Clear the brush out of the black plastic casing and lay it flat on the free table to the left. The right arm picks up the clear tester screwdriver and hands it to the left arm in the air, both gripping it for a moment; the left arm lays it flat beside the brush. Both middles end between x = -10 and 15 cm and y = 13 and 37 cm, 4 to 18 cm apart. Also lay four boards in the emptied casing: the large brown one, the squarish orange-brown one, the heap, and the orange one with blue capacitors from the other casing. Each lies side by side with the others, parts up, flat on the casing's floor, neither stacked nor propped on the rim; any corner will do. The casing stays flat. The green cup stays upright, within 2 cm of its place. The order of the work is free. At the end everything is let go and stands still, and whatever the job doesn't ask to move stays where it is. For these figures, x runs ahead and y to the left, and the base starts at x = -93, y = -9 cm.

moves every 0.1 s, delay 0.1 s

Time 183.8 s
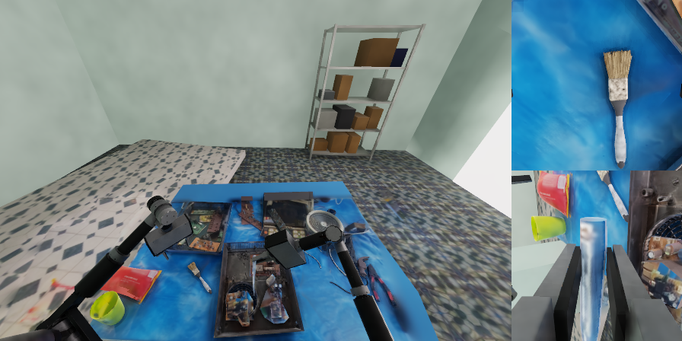C532 R499659345415553502553585499011e586654265 L422673362500600510578494562081e379641290 E500532

L589507473501527471500e520520475
L595495468504527468500e522521471
L595482465506525466500e523520469
L586471465508521466500e523518469
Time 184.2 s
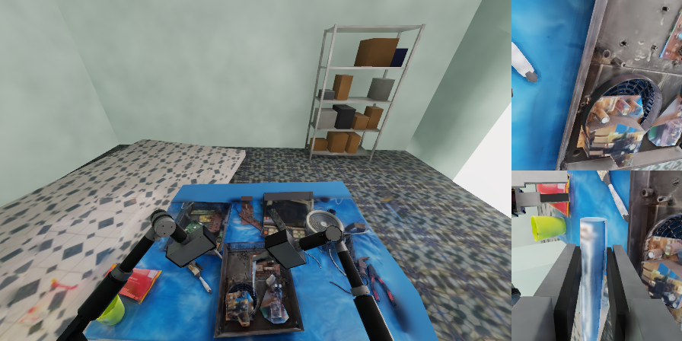C532 R499659345415553502553585499011e586654265 L461673349547588503585454526081e386649280 E500532

L574463468509516468500e522515469
L556462474508511473500e518511474
L539466482507507479500e514508480
L520480490504504488500e509504488
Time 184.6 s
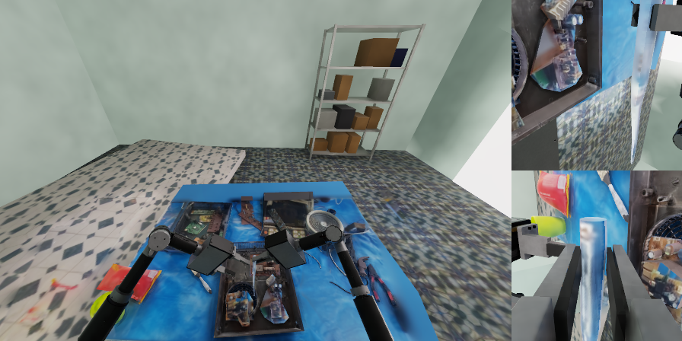C532 R499659345415553502553585499011e586654265 L490657337581559498559419501081e394655269 E500532

L507493496501501496500e504501496
L501498500
L500499500
hold
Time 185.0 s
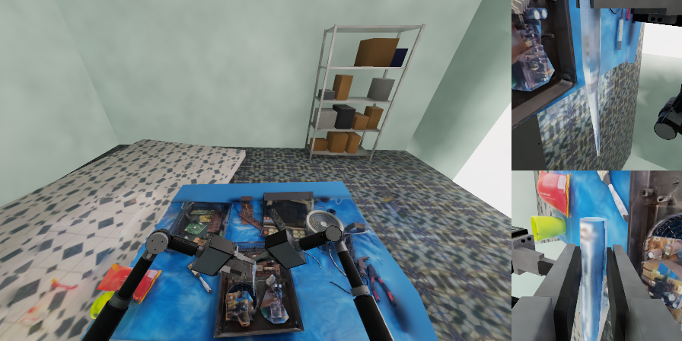C532 R499659345415553502553585499011e586654265 L493654335585553497553415499081e396656266 E500532

hold
L503503500500500500484
L505505500499500500484
L504504499499500500495
L504504499500500500481
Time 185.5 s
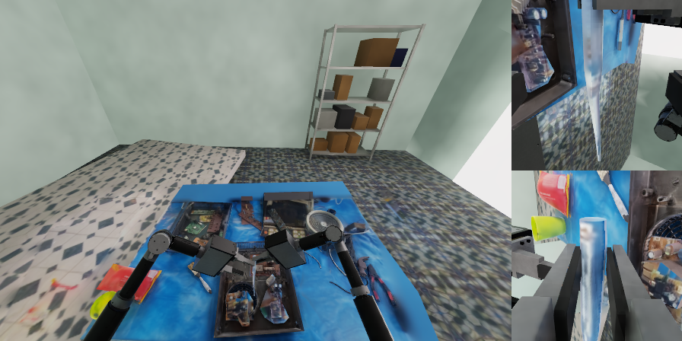C532 R499659345415553502553585499011e586654265 L494655335585553497553415499067e397656266 E500532

L504504499500500500482
L504504499499500500494
L503503500
L503502500500500500482
